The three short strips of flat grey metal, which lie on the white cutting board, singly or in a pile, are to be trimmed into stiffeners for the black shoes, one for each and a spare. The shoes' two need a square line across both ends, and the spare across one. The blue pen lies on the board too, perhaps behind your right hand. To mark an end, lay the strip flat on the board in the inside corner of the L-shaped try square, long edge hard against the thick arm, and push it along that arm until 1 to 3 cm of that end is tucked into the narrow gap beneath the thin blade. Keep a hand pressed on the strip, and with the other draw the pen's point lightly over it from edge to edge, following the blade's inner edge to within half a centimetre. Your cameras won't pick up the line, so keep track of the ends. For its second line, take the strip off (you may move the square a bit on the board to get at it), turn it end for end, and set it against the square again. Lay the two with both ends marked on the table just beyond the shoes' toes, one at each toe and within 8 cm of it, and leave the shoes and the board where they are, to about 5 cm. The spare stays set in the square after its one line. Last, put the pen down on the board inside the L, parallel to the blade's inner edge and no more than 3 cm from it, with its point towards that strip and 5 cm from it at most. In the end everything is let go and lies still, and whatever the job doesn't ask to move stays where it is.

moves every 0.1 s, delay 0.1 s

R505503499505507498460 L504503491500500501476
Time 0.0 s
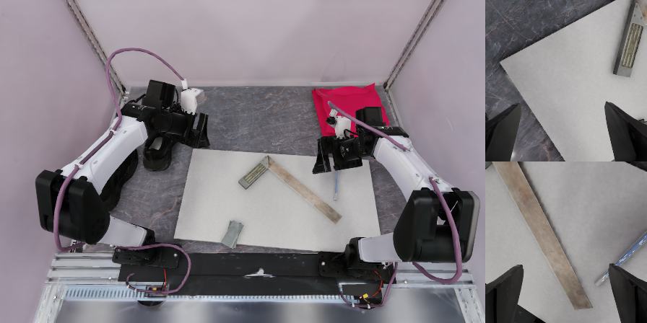C560 R559689349457584532589533532082 L461674367549577541582476449082

R511506497509513496460 L507506483500500502476
R524511494520528490462 L515512463501499504483
R534510497531540485488 L523511449503498505500
R540510504537546480493 L528510440505496506500
R540507512538546477500 L529510441506493506500
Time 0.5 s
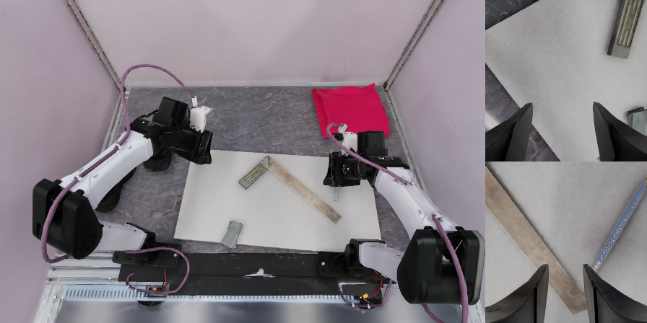C560 R566698339482582555598516509033 L467682350544582536581480445058

R531503520530536482500 L527514443505490506500
R526500522523529488500 L526517443505488506500
R520493521517520494500 L525518444504487506500
R512490519514513497500 L526517444504485506500
R505490515510507499500 L524517447504484506500
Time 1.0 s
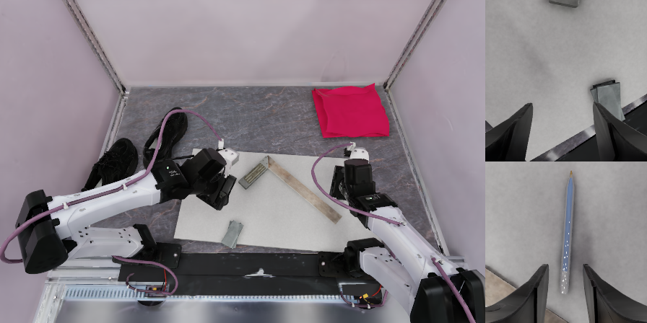C560 R573703341512570571599500484033 L479689324537585537581489442058

R502492512508504500500 L521522449503484507500
R500494509506503500500 L514520465503484505500
R500494508506503500500 L511514480504485502500
R500495507505502500500 L509504496504487498500
R499495506505502500500 L508500504504489497500
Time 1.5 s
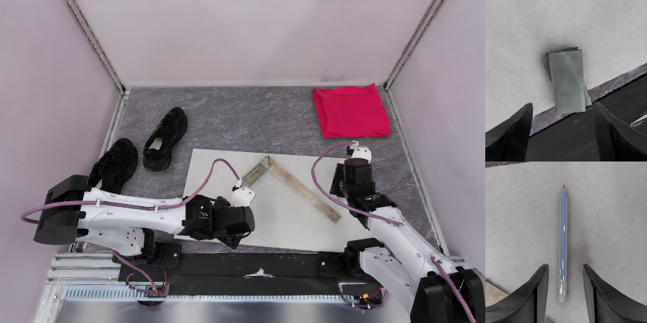C560 R574702343515567573598500480033 L485700304524589539585499448058

R499496506504501500500 L507496506504493496500
R499496504503501500500 L507494505504495496500
R500498503 L507494505504497497500
L506494505503497497500
L506494505503498497500
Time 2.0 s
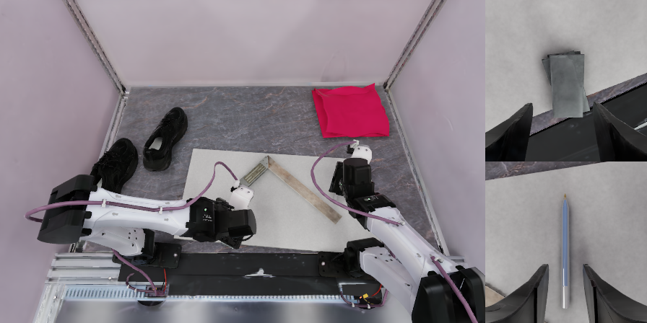C560 R574701344516564576598500479033 L486700304523588541588499453058

L506494504503498497500
L505495504503498498500
L505495503502499498500
L504496502
L503497501
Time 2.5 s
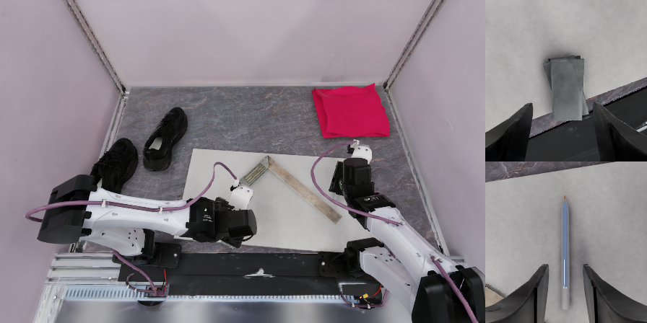C560 R574701344516563576598500479033 L487700305524587544589499454058

L502498500
hold
hold
hold
L498501500
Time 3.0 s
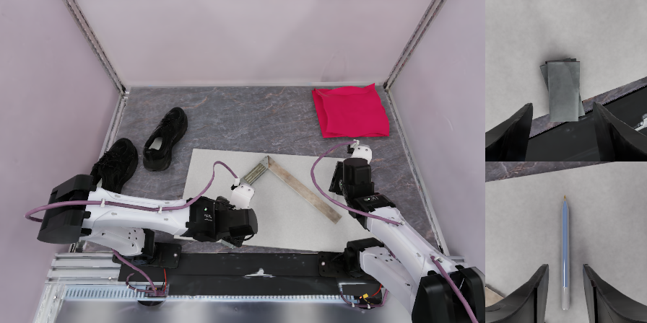C560 R574701344516564576598500479033 L488699305524586544589498455058

L499501500
R499504499 L498505499
R499508500 L498510498
R498514501499501500500 L498517497
R498515504 L497525497
R499512506503502501500 L494530497
R500509507505502501500 L494530498
R501504509506502501500 L496525498
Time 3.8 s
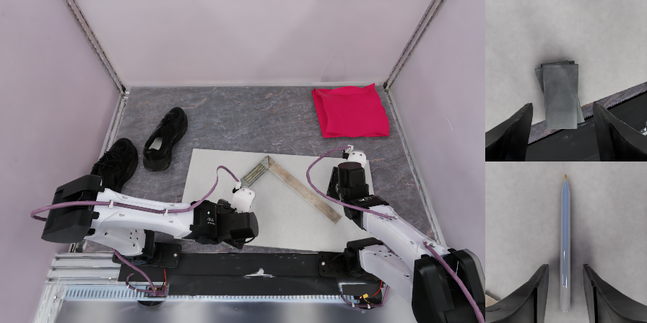C560 R574709342516568572598499480033 L488705305524586544589498454058

R500501510506502501500 L497522499
R501501507504502500500 L497519499
R501502503 L495517499
R501502501 L495514499
R501502499 L493512499
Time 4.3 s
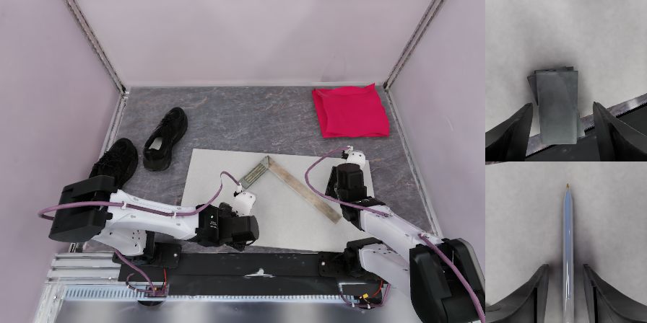C560 R573709345517564575598500478033 L489709305526586544589497454058

R501502499 L493511499
R501502499 L491510499
R501503499 L491510499
R501502498 L491509499
R501502498 L491509499
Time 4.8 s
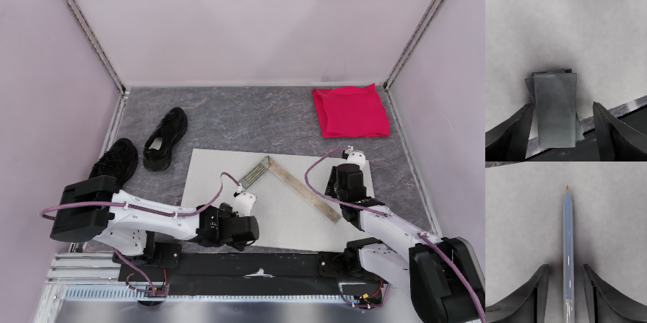C560 R574709345517563576597500478033 L489710305526586544589497454058

R501503498 L492507499
R501503497 L494506499
R501503497 L494506499
R501503497 L494505499
R501503497 L494505499
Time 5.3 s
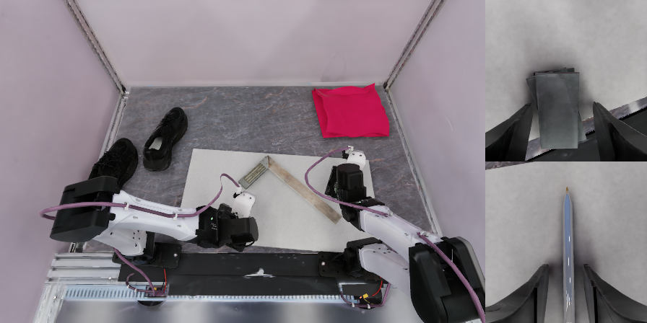C560 R574709345517563576597500478033 L489710304526586545589497454058

R501503497 L494505499
R501503497 L494505499
R501503497 L494505499
R501503497 L494505499
R500503497 L494505499
R500503497 L494505499
R501503497 L494504499
R501503497 L494503499
R501503497 L494500500
R500503497 L494497500
R500503497 L494494500
R501503497 L494492499
R501503497 L494491499
R500503497 L495490499
R500502498 L497490500
R500502497 L500490500
R500502498 L501489500
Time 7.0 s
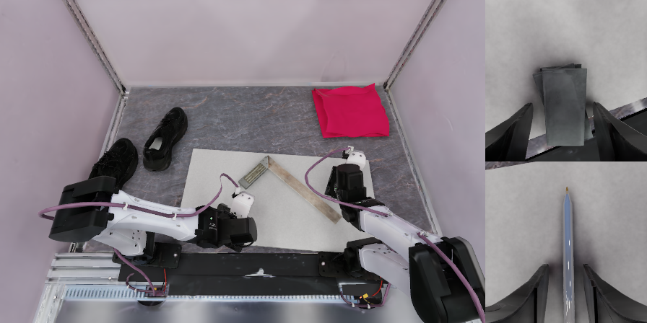C560 R574709345517562576597500477033 L487710304523586545589500454058

R500502498 L502489499
R500502498 L502489499
R501502498 L504490499
R500502498 L506492500
R500502498 L505495499
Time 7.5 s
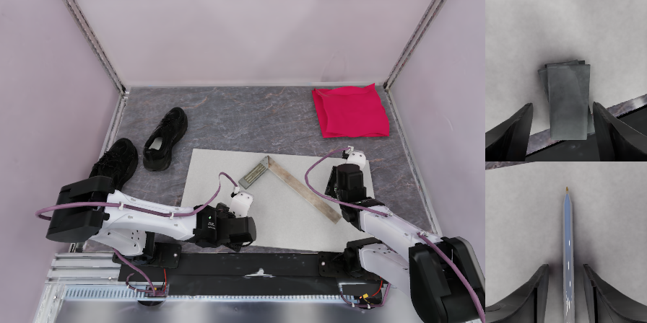C560 R574709345517562576597500477033 L486709304523587545589500454058

R500502498 L503498499
R501502498
R500502498
hold
hold
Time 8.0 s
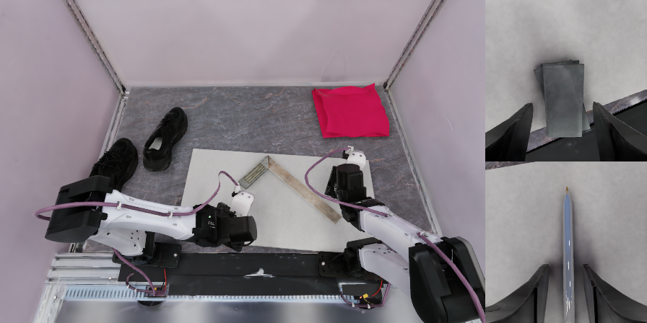C560 R574709345517562576597500477033 L487708304524587544589499454058

R500501499499500500468 L501500501500501500465
R500501499499500500468 L501500501500501500465
R499501500499499501481 L501500501500501500476
R498500500500498501493 L501500501500500500487
R498500500500498501493 L501500501501500500487
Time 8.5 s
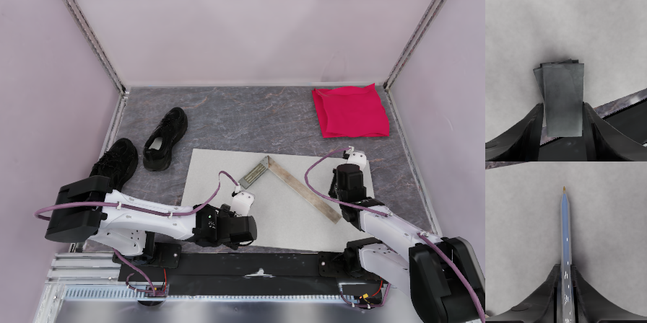C560 R574709345519563576597499476009 L487708304524587543589499454037

R497500500500498501493 L501500501501500500487
R497494500 L501494501
R497488500 L501487501
R498472500 L500472501
R499458502 L497460501
R499449505501501502493 L495457501
R498443510503502505493 L492461502
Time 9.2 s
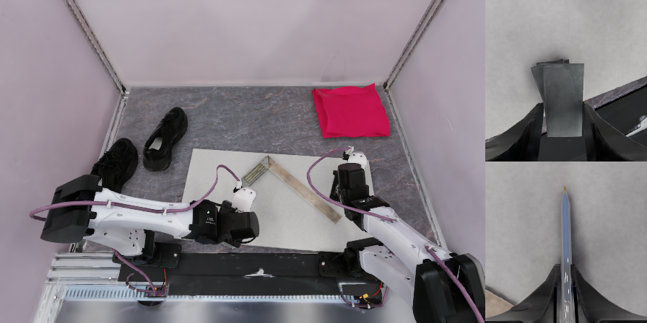C560 R573707341516569570598498479009 L490699304527586543588495454037

R492448508496503516493 L496476513501503505490
R487455503488504526493 L502488525501505506490
R479460497479502537493 L517493543501509506490
R470464492474498545493 L531496553501513505490
R463470487473491550493 L543501559501517504490
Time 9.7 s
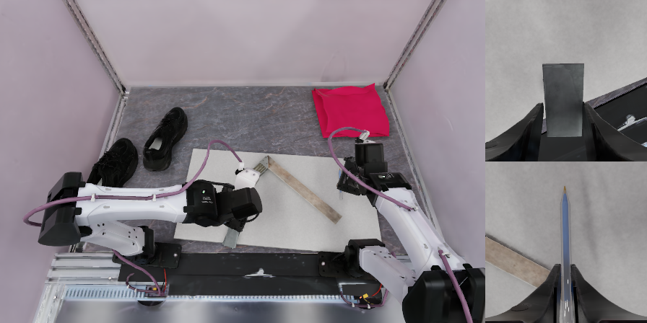C560 R571694337500586552594517472009 L492688314527586544588497453037

R458473484475485553493 L549505560501520502490
R456476484480479553493 L551512559501521500490
R457477487486475552493 L552517559501521499490
R466480494496477543493 L546523550501519499490
R475482501504481534493 L540525541501517499490
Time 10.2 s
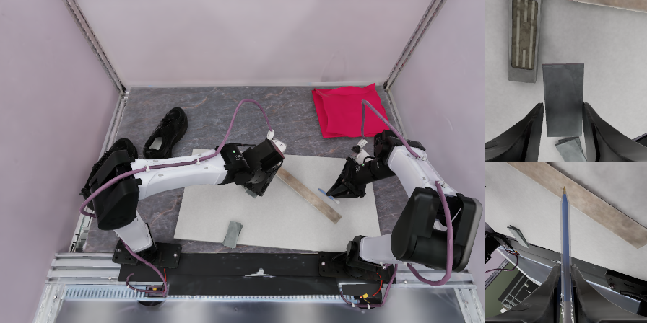C560 R558691327441580506573557461009 L508692339530587540580500440037

R486485508511488520493 L528527523501513498490
R495488514515493511493 L520527511500509497490
R500491518516496504493 L513523503500506497490
R502494519516497502493 L509522500500504498490
R504495519515498500493 L504521498
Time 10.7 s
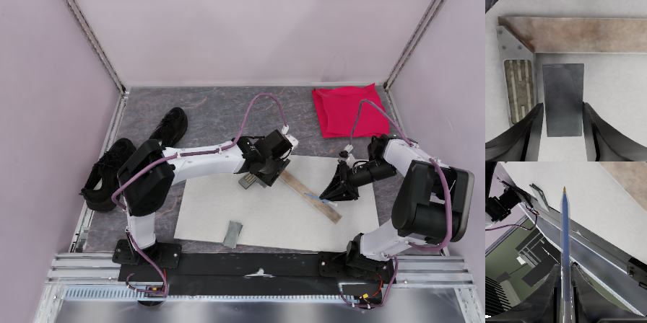C560 R553688323423563495561571465009 L517699348535586537573500431037

R504496519514498500493 L501520497
R504497517512499499493 L500517496
R503499513510499499493 L499515496
R502501507506500499493 L499515495
R501501504503500499493 L498515495
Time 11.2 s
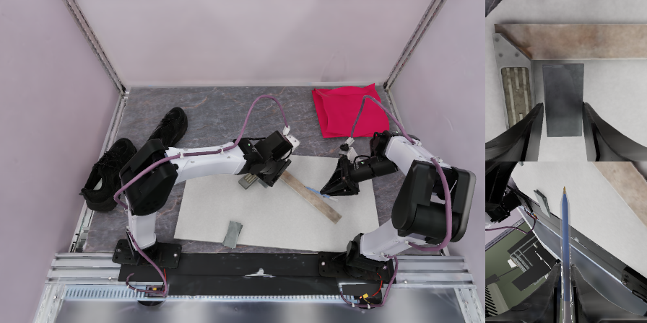C560 R553687327423563500561575473009 L518700349536585538572500430037

L498514496
L499509497
L501503498
hold
L501498499
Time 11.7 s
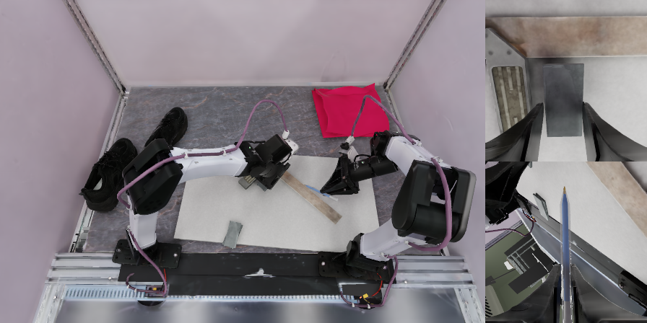C560 R554687328423563502561575475009 L517704348535586536571500430037

hold
hold
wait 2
L499502499
L498505499
L498509499
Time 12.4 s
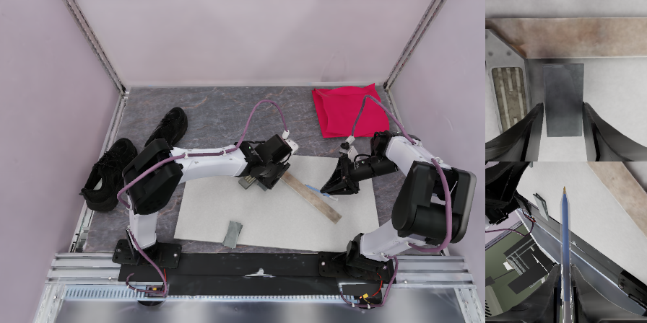C560 R554687328423564502561575476009 L517705347535587536571500430037

L499511500501501499490
L501510501
L502510501
L504506502
L504504502
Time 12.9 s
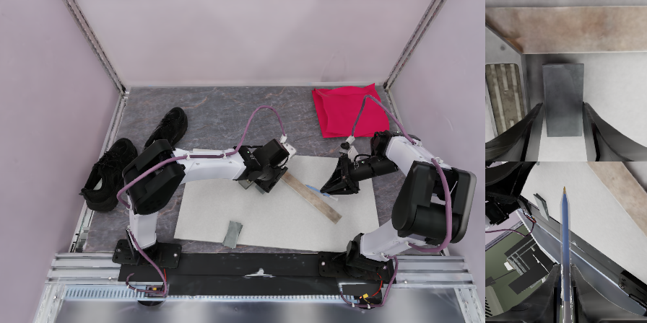C560 R554687328423564502561575475009 L516708347536586536571500430037

L503503502
L502503501
L501503500
L501504500
L501503500
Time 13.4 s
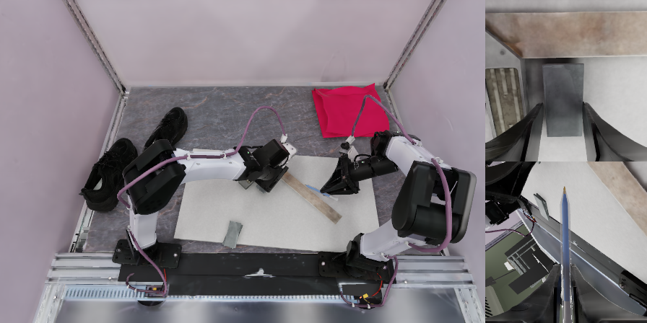C560 R554687328423564502561575475009 L516708347536586536571500429037

L500502500
hold
hold
hold
L500500500500500500524
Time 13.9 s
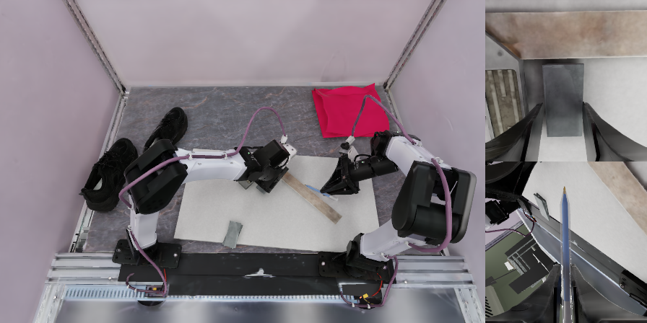C560 R554687328423564502561575475009 L516709347536586536571500429037

L500502500500500500524
L500498500500500500521
L500495499
L500481498
L500466497
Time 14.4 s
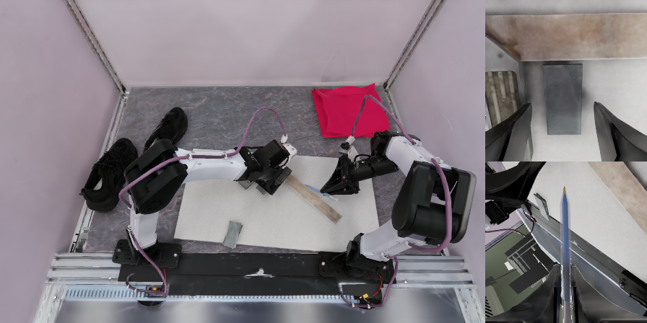C560 R554687328423564502561575475009 L516709347536586536571500429060

L501454497
L503444499
L500450500
L497461500500499499500
L489476508499499501500
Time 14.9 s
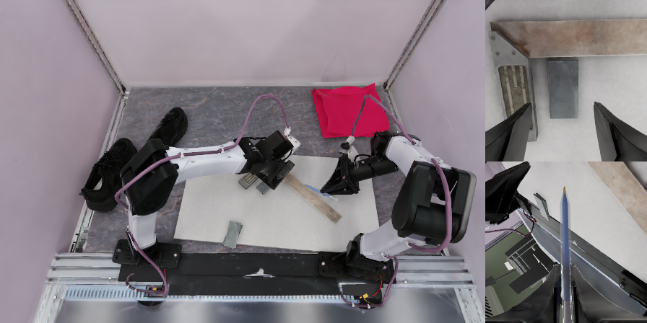C560 R554687328423564502561575475009 L517699348536586536571500429060

L484485516497499502500
L481489524497500502500
L477492533497499503500
L481500528498500503500
L486510521497501503500
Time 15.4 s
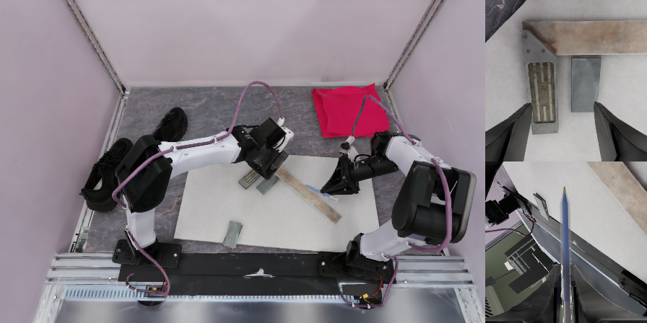C560 R554687328423564502561575475009 L512696355534588534572500430060

L492521509497502503500
L497526504498502502500
L499523502
L499521501
L500516502
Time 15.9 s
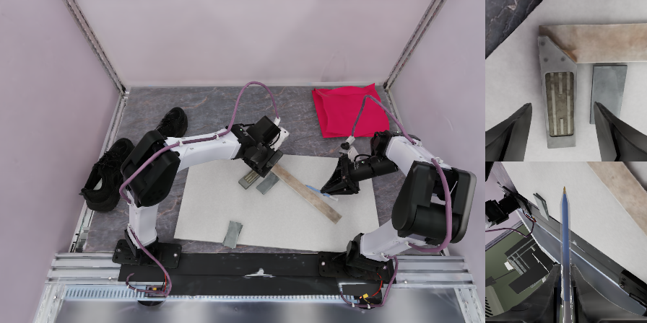C560 R554687328423564502561575475009 L509704358531589532571500429060

L500511502
L499508502
L498506500
L497505500
L497505499
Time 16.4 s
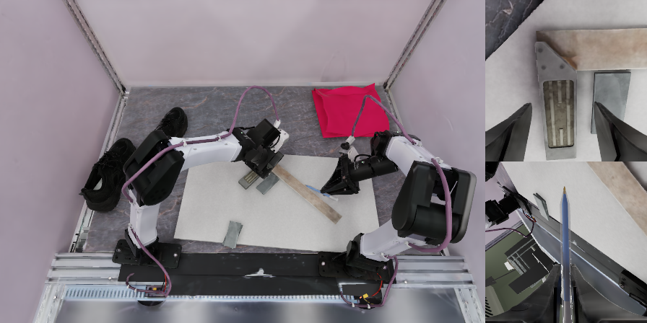C560 R554687328423564502561575475009 L510706359533589533570500429060

L496505499
L496504499
L496504499
L497503500
L497502500
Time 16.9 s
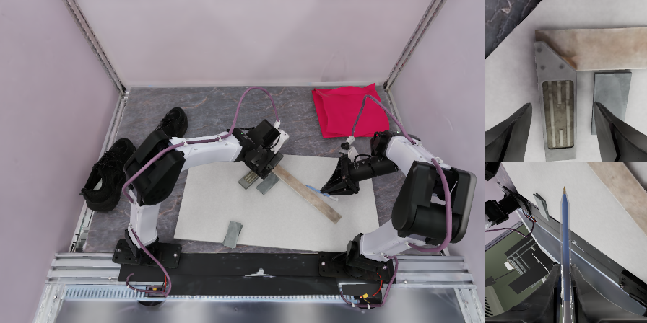C560 R554687328423564502561575475009 L510707359532589532570500429060

L498501500
hold
hold
hold
hold
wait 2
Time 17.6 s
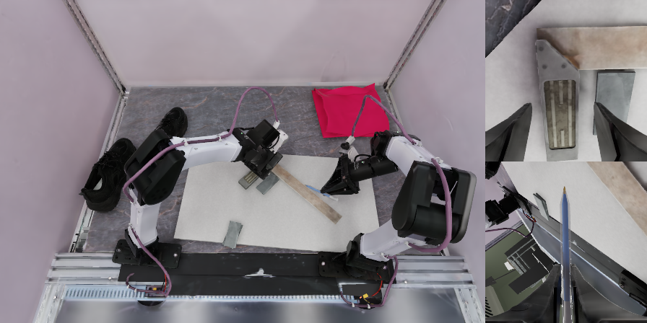C560 R554687328423564502561575475009 L509707359532589532571500429060

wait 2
L502499499
L503499497
L507499492500502500500
L510499488500504499500
L513499484500505499500
L515499481500506499500
L517499479500506499500
L516499479500506499500
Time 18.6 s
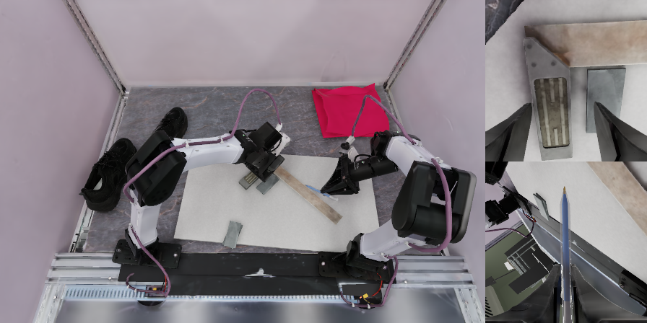C560 R554687328423564502561575475009 L511707356532590531568500427060

L515499481500506499500
L514499482500505499500
L510493489500503498500
L507487495501501496500
L504474503503499493500
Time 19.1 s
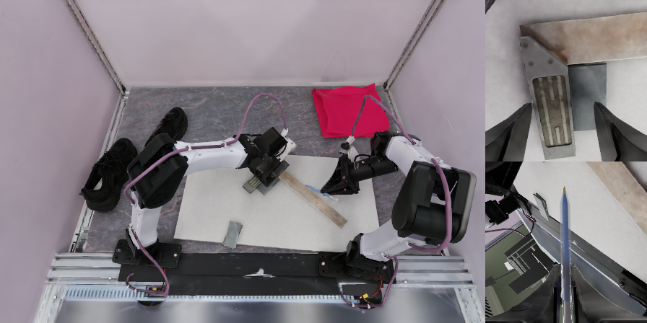C560 R554687328423564502561575475009 L513707352533590530565501424061

L502460509505498490500
L501454511506497489500
L501451512507498489500
L500463505505507493500
L500477496502517497500
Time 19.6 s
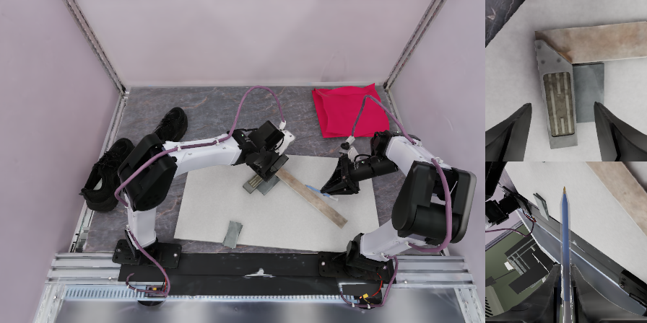C560 R554687328423564502561575475009 L513700355538586533566499425061

L499486484499536502500
L499488475499550505500
L498488470499562507500
L500487468501568507500
L499491466502571508500
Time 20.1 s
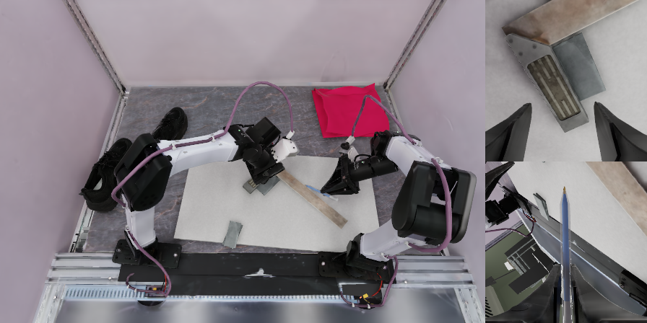C560 R554687328423564502561575475009 L511697348543590509520500402061

L496499462502573511500
L493506463503566511500
L494509464503560509500
L496512474502543505500
L498515483500528502500
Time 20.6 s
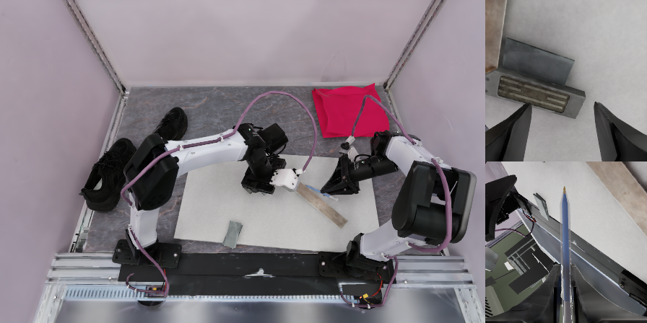C560 R554687328423564502561575475009 L509699339530595487454502411061

L499517490499516501500
L499517491498509501500
L502511492498505500500
L503506493498503499500
L504502493498503499500
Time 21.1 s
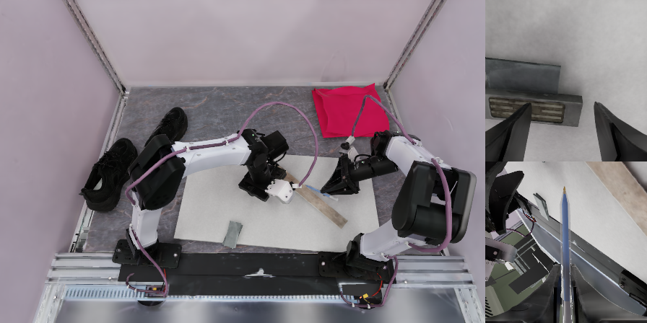C560 R554687328423564502561575475009 L508704338525595484440502420061

L503502492498502499500
L502502492
L502502492
L502502492
L502501494
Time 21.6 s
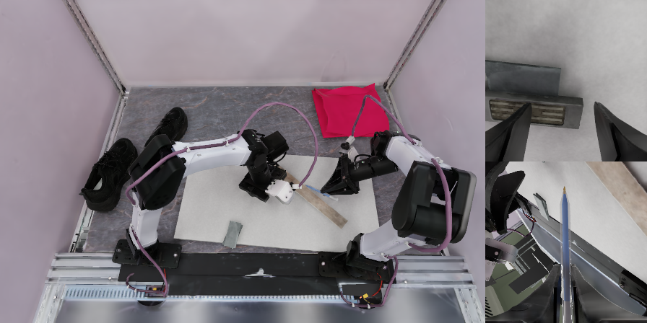C560 R554687328423564502561575475009 L508704337525595483439502421061

L501500496
hold
hold
hold
hold
L500500500501500500460
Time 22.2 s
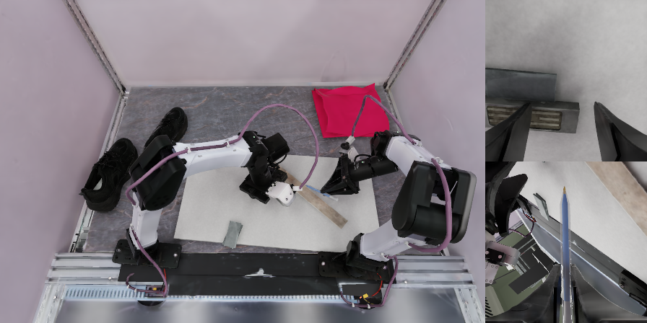C560 R554687328423564502561575475009 L509704336525595481438501421061

L500501499501500500460
L501503498501501500460
L502504496501501500483
L503505496501501500489
L502505496
